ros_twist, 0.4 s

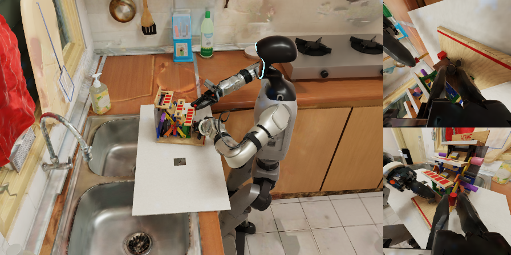R 306 -89 92, 67 72 -18, 73 -68 -1, 13. L 293 -2 49, 48 -61 -62, -1 71 -71, 15. Camera 143 1033 919, 12 -76 -64, -99 -16 0

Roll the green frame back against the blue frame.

right_twist: {linear: {x: 0.000, y: 0.000, z: 0.000}, angular: {x: 0.00, y: 0.00, z: 0.00}}
right_gripper: {position: 0.000}
left_twist: {linear: {x: 0.018, y: 0.001, z: 0.000}, angular: {x: 0.00, y: 0.00, z: 0.00}}
left_gripper: {position: 0.000}
